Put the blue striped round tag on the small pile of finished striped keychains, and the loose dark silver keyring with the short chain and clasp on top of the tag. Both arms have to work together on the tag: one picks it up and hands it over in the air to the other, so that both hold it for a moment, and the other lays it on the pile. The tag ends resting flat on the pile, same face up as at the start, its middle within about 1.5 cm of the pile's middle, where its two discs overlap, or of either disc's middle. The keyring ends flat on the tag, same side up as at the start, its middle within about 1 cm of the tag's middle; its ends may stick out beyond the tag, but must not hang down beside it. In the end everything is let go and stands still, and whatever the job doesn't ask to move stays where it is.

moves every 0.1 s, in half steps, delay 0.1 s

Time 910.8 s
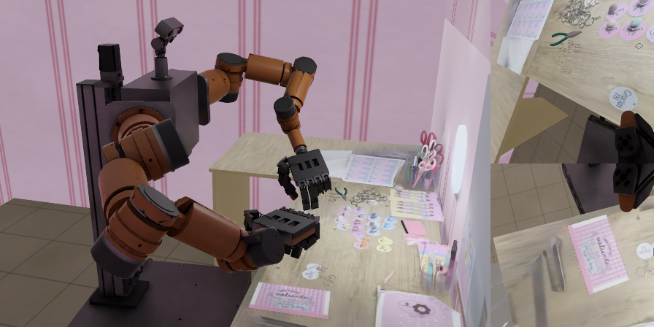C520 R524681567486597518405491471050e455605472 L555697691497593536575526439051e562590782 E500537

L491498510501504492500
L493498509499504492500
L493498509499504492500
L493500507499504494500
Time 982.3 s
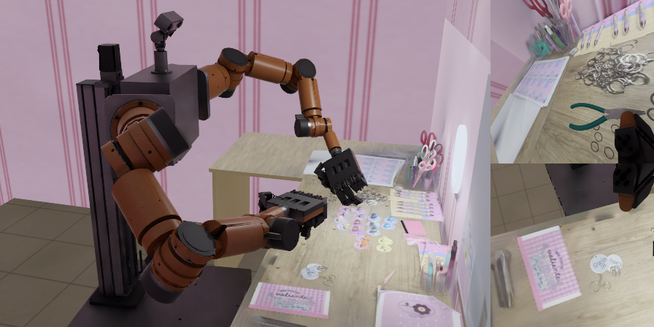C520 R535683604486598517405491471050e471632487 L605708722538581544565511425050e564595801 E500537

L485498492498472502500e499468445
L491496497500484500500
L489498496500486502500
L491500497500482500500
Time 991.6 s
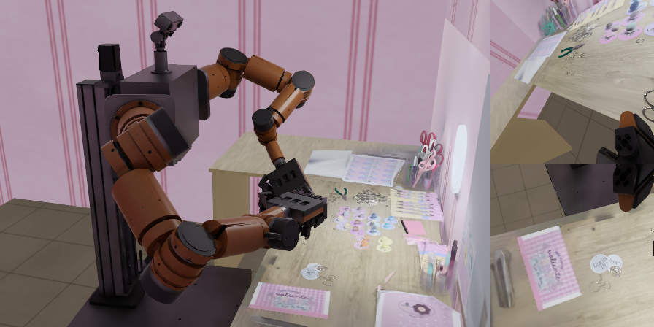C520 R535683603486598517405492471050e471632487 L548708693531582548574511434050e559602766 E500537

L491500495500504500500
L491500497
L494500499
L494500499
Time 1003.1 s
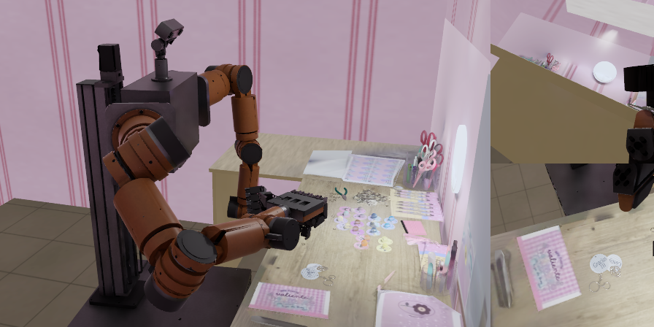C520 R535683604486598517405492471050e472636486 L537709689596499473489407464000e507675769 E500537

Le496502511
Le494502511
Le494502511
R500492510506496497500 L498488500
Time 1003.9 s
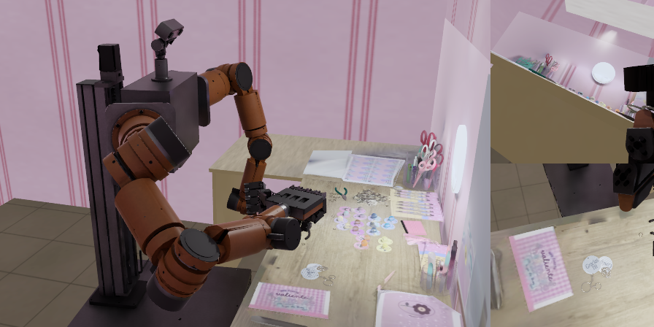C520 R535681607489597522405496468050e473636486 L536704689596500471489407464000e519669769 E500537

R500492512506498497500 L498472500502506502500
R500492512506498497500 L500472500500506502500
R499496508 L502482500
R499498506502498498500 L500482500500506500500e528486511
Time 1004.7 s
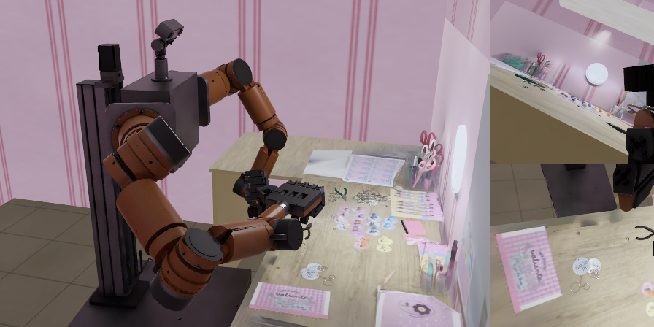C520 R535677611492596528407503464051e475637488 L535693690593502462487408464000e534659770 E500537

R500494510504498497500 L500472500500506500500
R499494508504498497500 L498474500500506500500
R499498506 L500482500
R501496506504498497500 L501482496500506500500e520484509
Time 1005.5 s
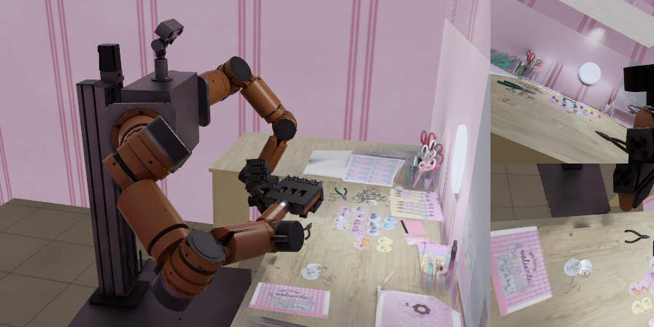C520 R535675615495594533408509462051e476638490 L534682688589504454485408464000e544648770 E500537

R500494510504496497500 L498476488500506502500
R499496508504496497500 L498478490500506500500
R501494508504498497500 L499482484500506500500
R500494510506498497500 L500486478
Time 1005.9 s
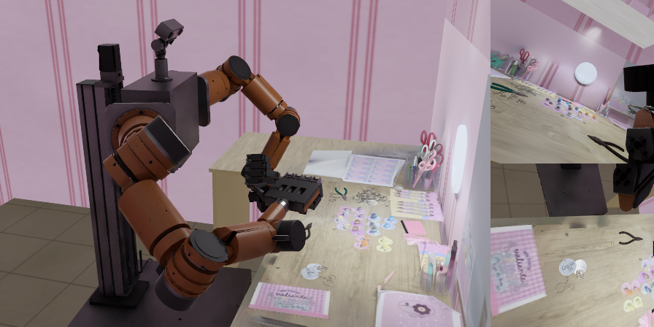C520 R535673617497593536409512460051e477639491 L534678685586505450484408465000e547643768 E500537

R500494510506498497500 L500488476500504500500
R500494510504498497500 L500488474502506500500
R500494510504496497500 L500488474
R500494510506496497500 L500486476500504500500
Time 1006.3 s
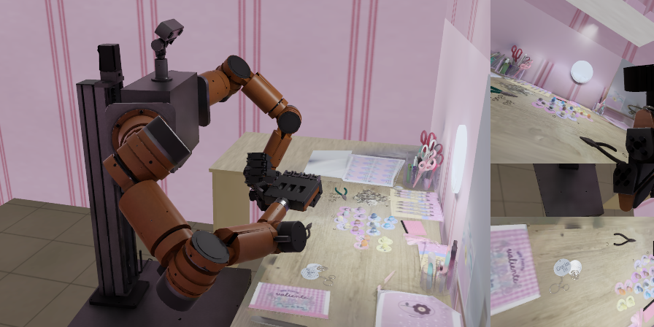C520 R535671619498592539410516459051e478640492 L533675680585505447483408464000e548640766 E500537

R499496508 L499490482
R499496508504498497500 L499492480500502500500
R500494510 L500492476500504502500
R500494510504498497500 L500490474
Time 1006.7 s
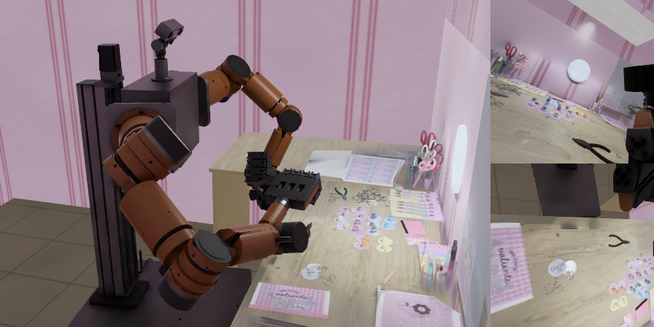C520 R535670621499591542411519457051e479641493 L533673675583506445483408464000e548638764 E500537

R500492510505496495500 L500492474500504500500
R500494510505498495500 L500492474
R500494510504498497500 L500490474500504500500
R499496508 L499492480
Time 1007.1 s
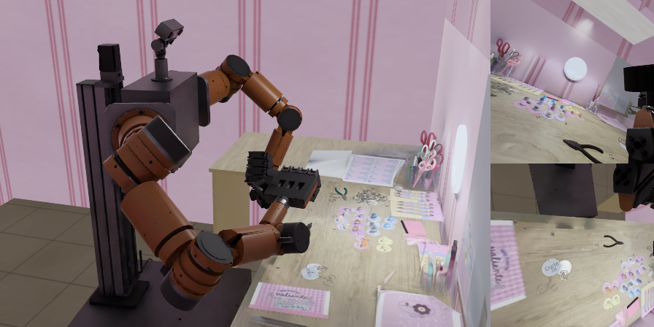C520 R535668623501589545413523457051e480642495 L533671670581507442483408465000e547636761 E500537

R499494508504498497500 L501494480
R500494510506498497500 L500492476500504500500
R500494510506498497500 L500490474
R500494510503496495500 L500492474500504500500
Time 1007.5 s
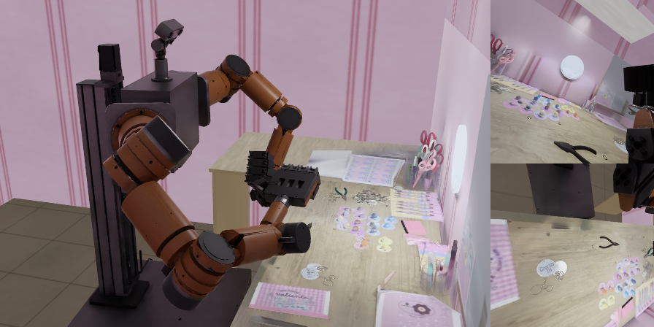C520 R535667625502588548414526456051e481643496 L533669665580507440482408465000e547635759 E500537

R500494510504496497500 L498492474
R500492510506498497500 L500490474500502500500
R499496508 L501492480
R499496508504498497500 L499492480500504500500
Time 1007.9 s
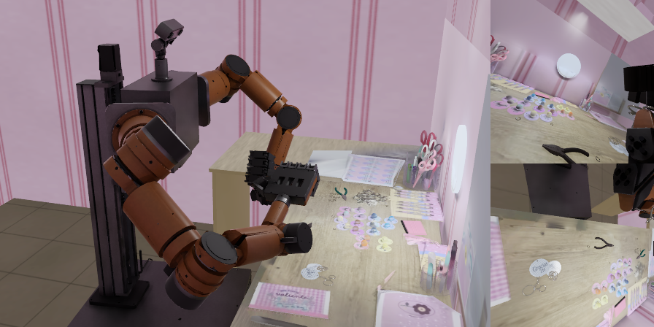C520 R535665627503586551415529455051e482644498 L533668659579508439482408465000e546634756 E500537

R500494510504496497500 L498492476
R500494510504498497500 L500492476500504500500
R499494508504498497500 L500492478
R499496508504498497500 L500492478
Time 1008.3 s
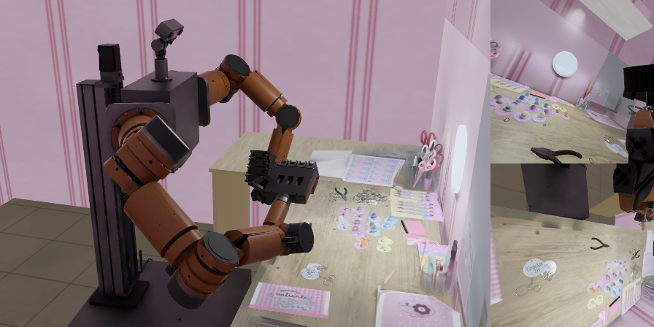C520 R535663629503585553417532454051e483645500 L533666654577508436481408465000e545633754 E500537

R501496508 L499494480500502500500
R499496506502498498500 L499496484
R499496506504498497500 L500496486500502500500
R501500504 L500496490
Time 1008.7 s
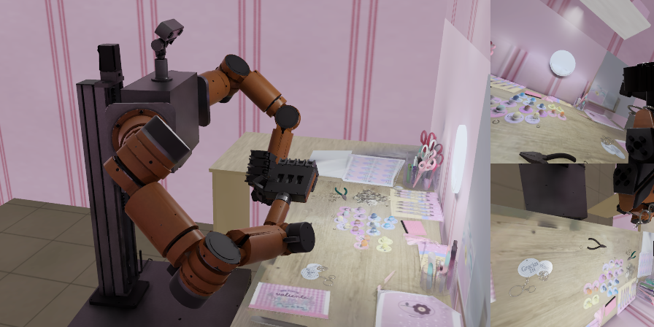C520 R535662630504583555418534454051e484645501 L533665650576509435481408466000e544632752 E500537

R501500504 L500496490
R499498504502498498500 L500496488500502500500
R499496504 L498496490
L499498492
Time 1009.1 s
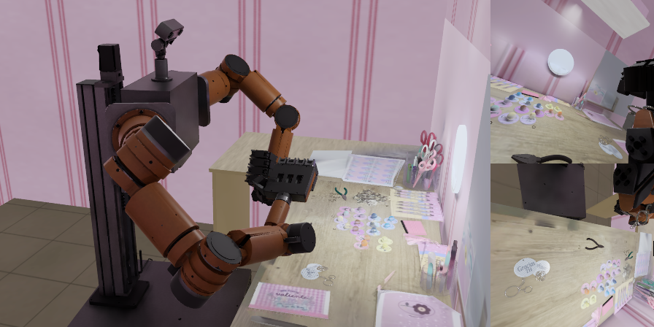C520 R535662631505583556419536454051e485646502 L532664648575509434481408466000e544632751 E500537

R501500504502498500500 L501498492500502500500
R501498504 L501498492
R501498504 L501498492
L499498494
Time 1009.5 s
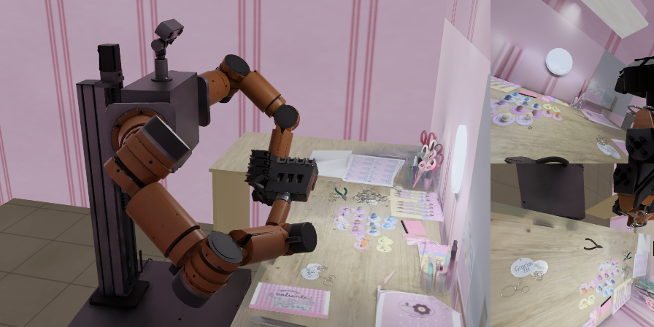C520 R535661632504582557419537453051e485646503 L532663646574509434480408466000e543632750 E500537

R498500502502500498500 L499498494
L499498494500502500500
R500500502 L499498496
L501498496
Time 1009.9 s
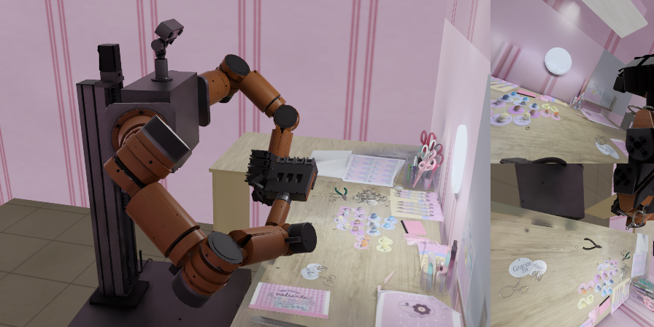C520 R535661632505582557420538454051e485647503 L532663645574509433480408466000e543632750 E500537

R500500502 L501500496
R500500502502498500500 L499500496
R500498502 L499500496
L499498496
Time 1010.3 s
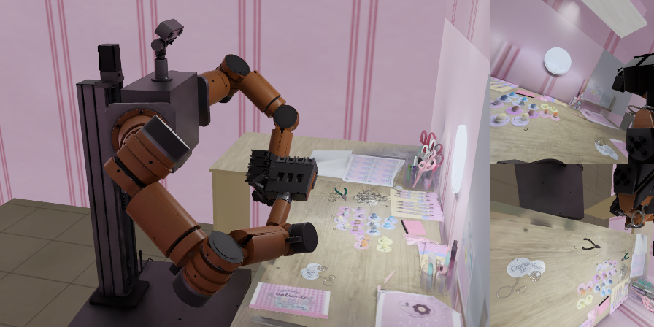C520 R535661633505581558420538453051e486647504 L532663644574509433480408466000e542632749 E500537

R498500502 L499498494
L501500494500502500500
R500500502 L501500496
R500500502502500498500 L500498498
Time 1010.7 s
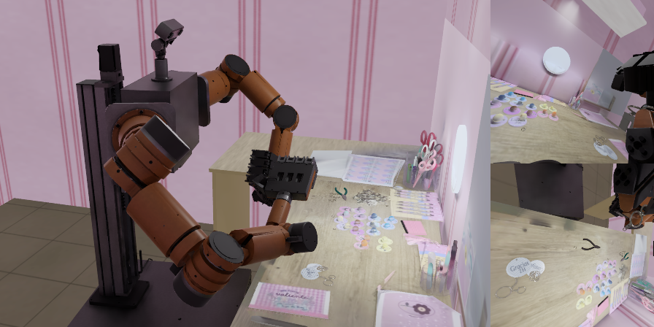C520 R535660633505581558420538453051e486647504 L532663643573509432480408466000e542632749 E500537

hold
hold
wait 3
R503506508500500500494
R505510515500500500494
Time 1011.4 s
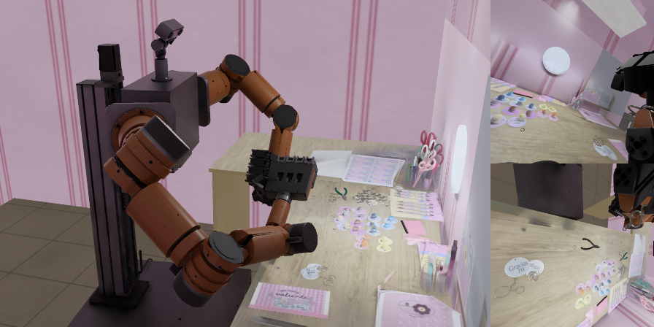C520 R535661633505581559421539454048e486647505 L532662643573509432480408466000e542632749 E500537

R505510517
R504508513
R504508512
R504508512
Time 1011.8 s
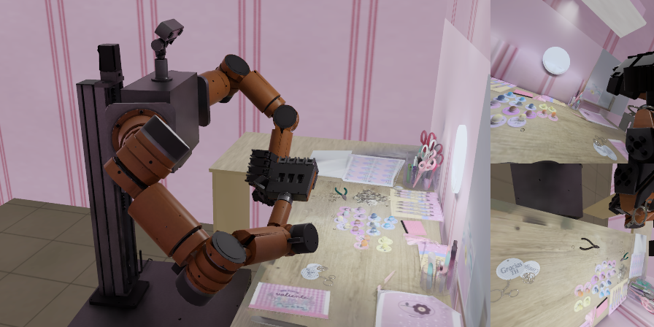C520 R536662636505581559421539454044e487649508 L532662643573509432480408466000e542632749 E500537

R502508512
R502506512
R502506510
R502506510
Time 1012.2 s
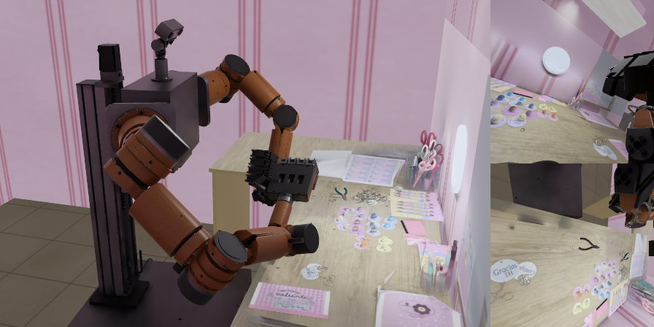C520 R536664639505581559421539454044e488650510 L532662643573509432480408466000e542632749 E500537

R501504506
R501504506
R501506506
R499506506
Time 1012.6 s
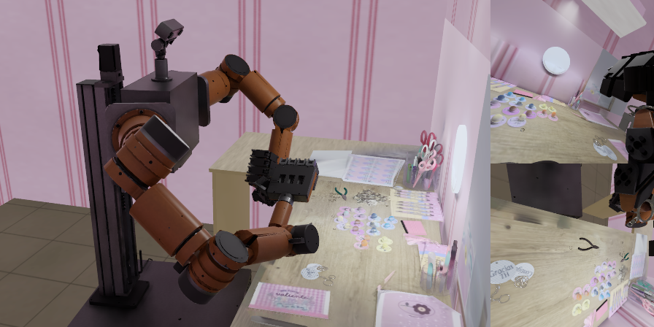C520 R537665640505581559421539454044e489650511 L532662643573509432480408466000e542632749 E500537

R499504504
R499504504
R499504504
R499504504
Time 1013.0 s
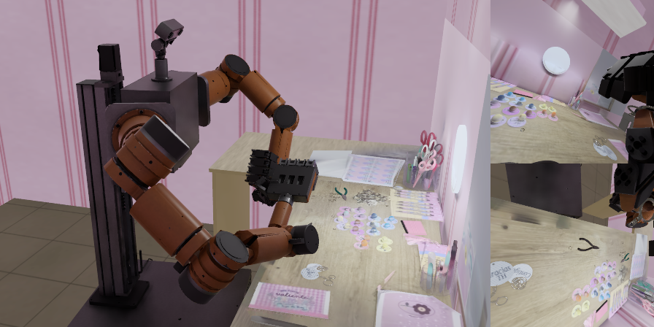C520 R537665641505581559421539454044e489651512 L532662643573509432480408466000e542632749 E500537

R501504504
R500504502
R498502502
R497500505
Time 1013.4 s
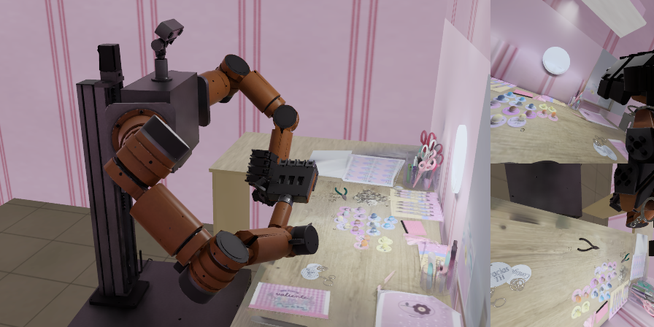C520 R537666642506581559421539454044e489651513 L532662643573509432480408466000e542632749 E500537

R497500505
R497500505e506494499
R497500505
R497500505
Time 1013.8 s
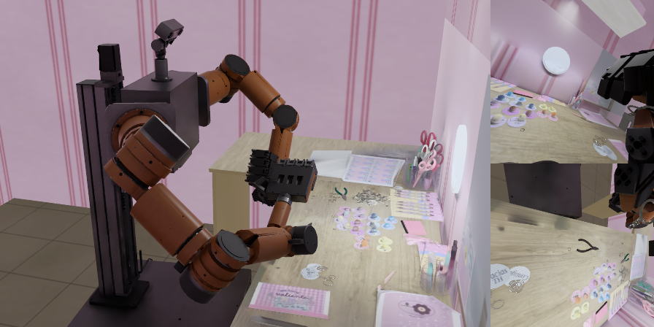C520 R536666643506581559421539454044e489651513 L532662643573509432480408466000e542632749 E500537

hold
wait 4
R500502502
R498502502
hold
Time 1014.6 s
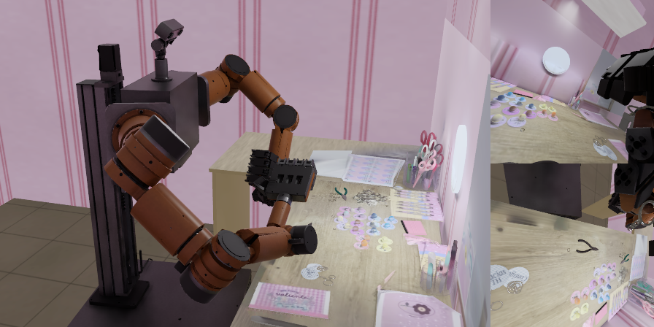C520 R536666643506581559421539454044e490651514 L532662643573509432480408466000e542632749 E500537

hold
R500502500500500502494
R500502500500500502494
R500502500500500500494
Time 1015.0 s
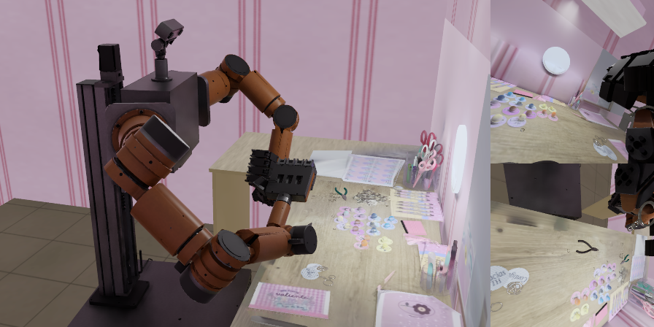C520 R535666643505581559420539454038e490651514 L532662643573509432480408466000e542632749 E500537

R500502502500500500494
R500500502500500500494
hold
R500502500500500500493
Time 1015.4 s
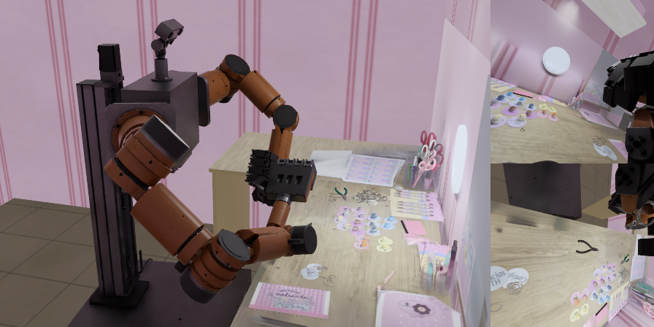C520 R535666644505581559420539454027e490651514 L532662643573509432480408466000e542632749 E500537

R500502500500500500495
hold
hold
hold
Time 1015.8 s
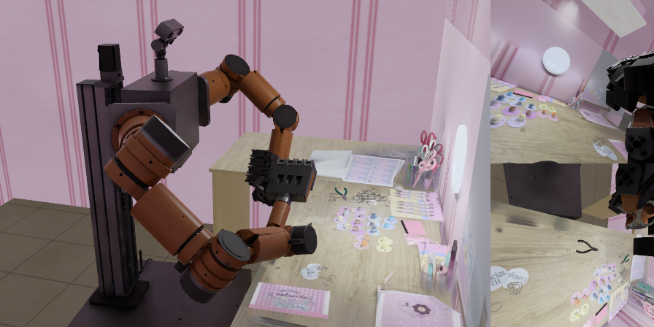C520 R535666644505581559421539453021e490651514 L532662643573509432480408466000e542632749 E500537

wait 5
L500500500500500500514
L500500500500500500508
L498500500
L498498500
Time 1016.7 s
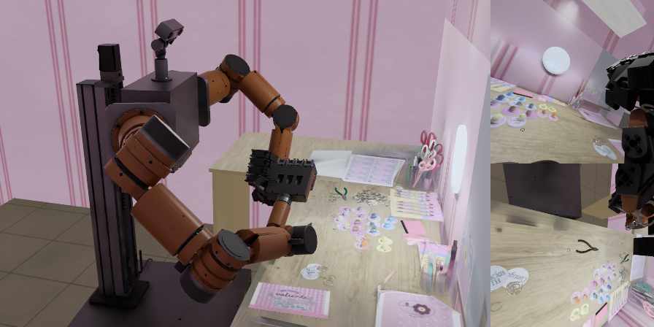C520 R536666644505581559420539454021e490651514 L532662643573509432480408466007e542632749 E500537

L498500502
L498500502
hold
hold
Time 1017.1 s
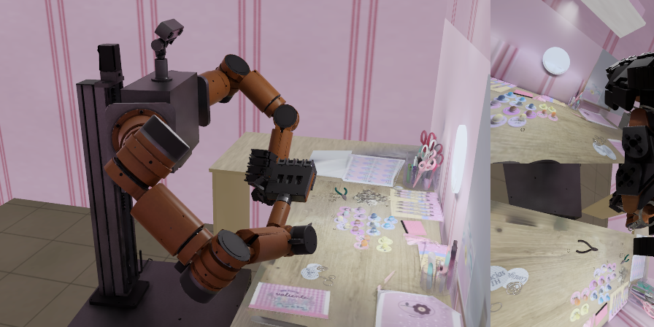C520 R535666644505581559420539454021e490651514 L532662643573509432480408466006e542631749 E500537

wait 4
L498498500500500500505
L498498502502500500505
L497498505
L495496505
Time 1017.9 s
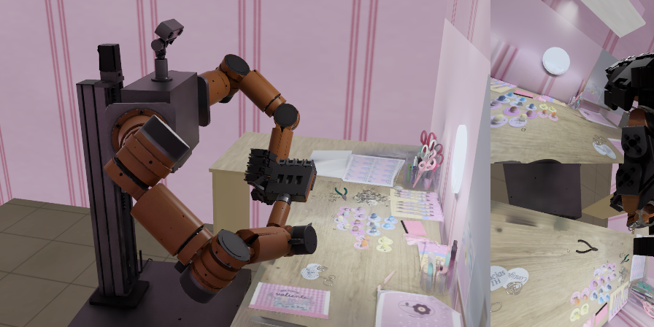C520 R536666644505581559420539454021e490651514 L531662644573509432480408466011e543630749 E500537

L491496508
L487496508
L487496508500500500507
L489496510500500500507
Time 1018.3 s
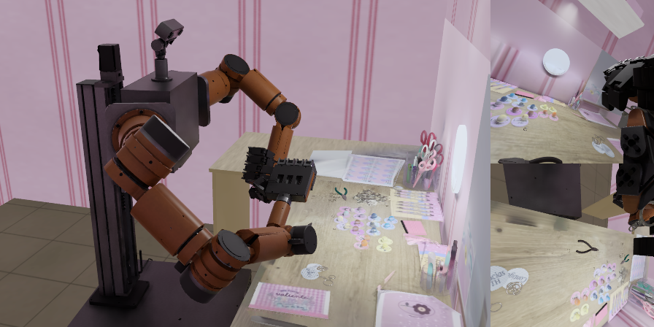C520 R535666644505581559420539454021e490651514 L529660645573509432480408466014e544629749 E500537

L491498508
L491498508
L495498505
L494498503500500500506
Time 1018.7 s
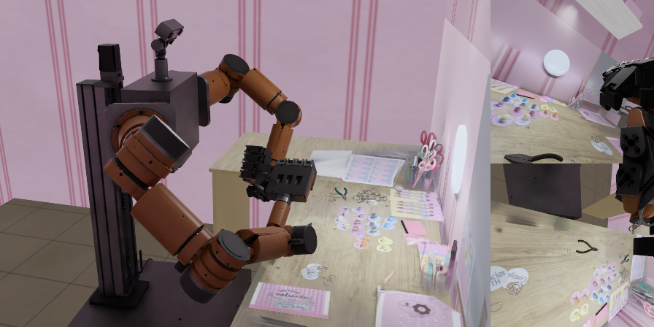C520 R535666644505581559420539454021e490651514 L527660647573509432480408465018e545628750 E500537

L493498505500500500506
L493498505e506506511
L495498505e506506511
L497500505
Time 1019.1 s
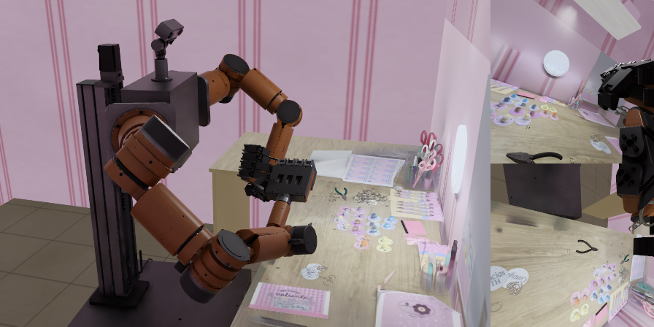C520 R535666644505581559420539454021e490651514 L526659648573509432480408465024e546627751 E500537

L494500503
L494498503
L496498503
L496500503
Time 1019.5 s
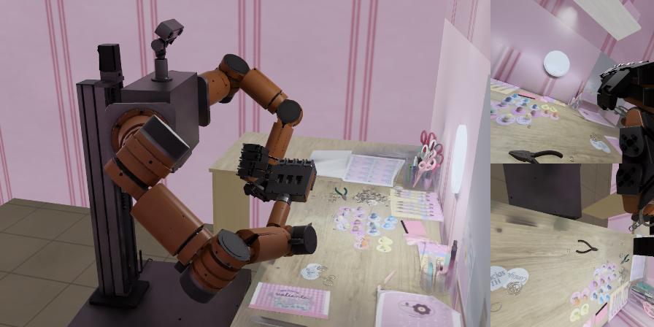C520 R535666644505581559420539454021e490651514 L525659649573509432480408466024e546627751 E500537

L496500503
L496500503
L496500503e506508509
L496500503e506508511
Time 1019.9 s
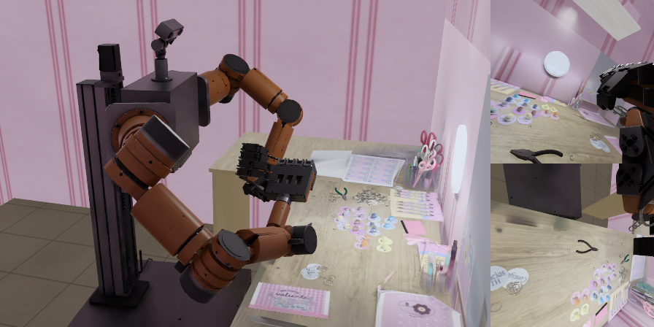C520 R535666644505581559420539454021e490651514 L524658649573509432480408465024e546627752 E500537

L499500504
L496500503
L496500503
L496498503
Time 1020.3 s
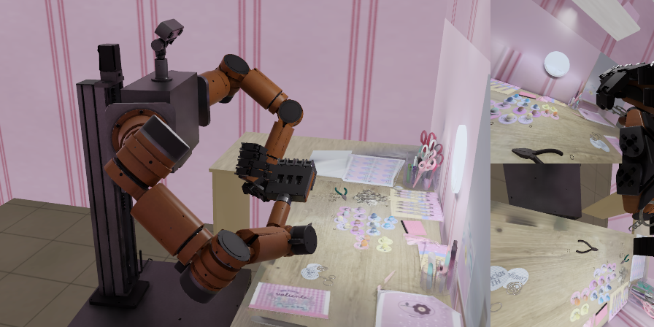C520 R535666644505581559420539454021e490651514 L523658650573509432480408465024e547628753 E500537

hold
hold
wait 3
R502506489496502501500
R507512481492504501500
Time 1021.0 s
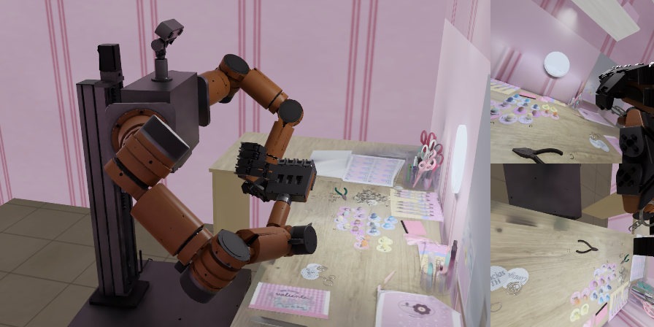C520 R536666643505581558420539454021e489651513 L523658650573509432480408465024e547627753 E500537

R508512476492506503500
R506512477494506503500
R503510483
R505510483494502501500
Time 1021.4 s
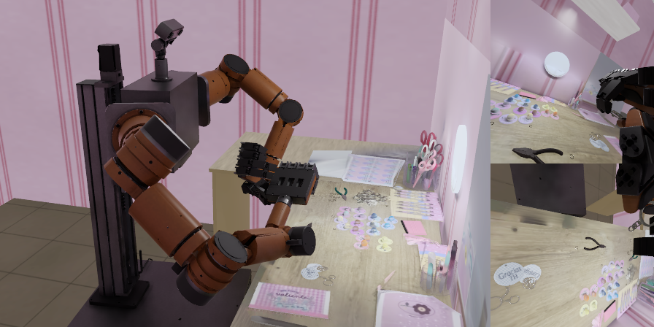C520 R537669639506584554418535455021e488650509 L523658650573509432480408465024e547627753 E500537

R506514477492504501500
R508514474492506501500
R508514476492506503500
R506512477494504503500
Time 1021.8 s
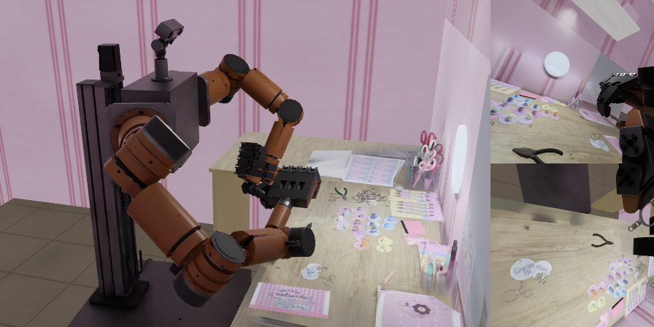C520 R538672634507587549416532456021e486648506 L523658650573509432480408465024e547627753 E500537

R506512477494504501500
R508514476492506501500
R508514476492506503500
R506514477492504503500
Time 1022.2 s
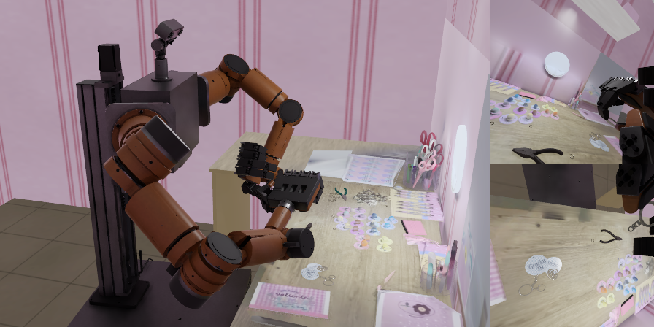C520 R540674629507589544414528457021e485646502 L523658650573509432480408465024e547627753 E500537

R506514475492504501500
R506512475494506501500
R508512476494506503500
R508514476492504503500
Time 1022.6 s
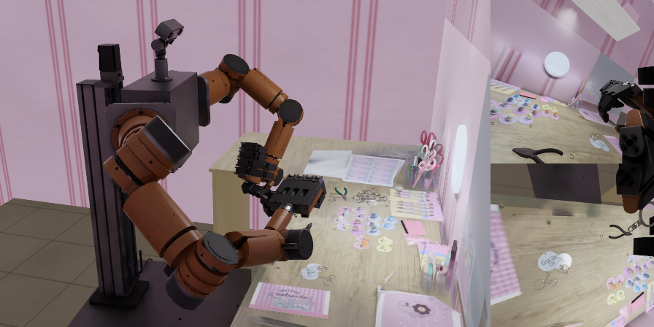C520 R541677624507592539412524459021e483645499 L523658650573509432480408465024e547627753 E500537

R506514477492504501500
R505510483494504501500
R505510483494504501500
R507512479494504501500
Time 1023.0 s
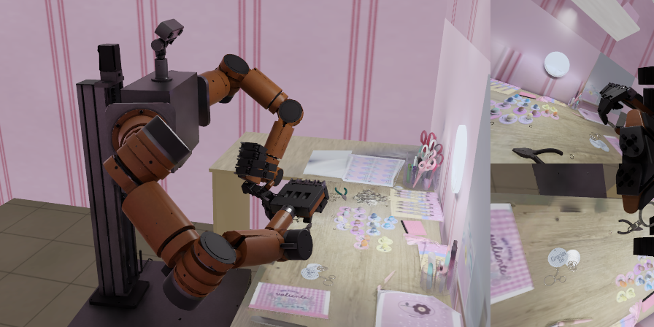C520 R543680620507594534411521461021e481643497 L523658650573509432480408465024e547627753 E500537

R506514477494504503500
R506514477492506503500
R508514476492506501500
R506512477494504501500
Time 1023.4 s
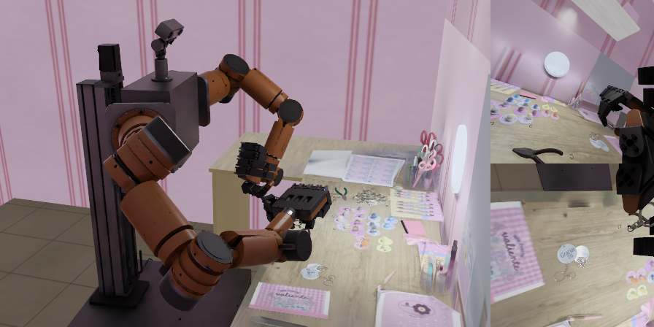C520 R544682615507595529409518463020e480642494 L523658650573509432480408465024e547627753 E500537

R506512477494504503500
R505510483494504503500
R505512483496504501500
R507514479496504501500
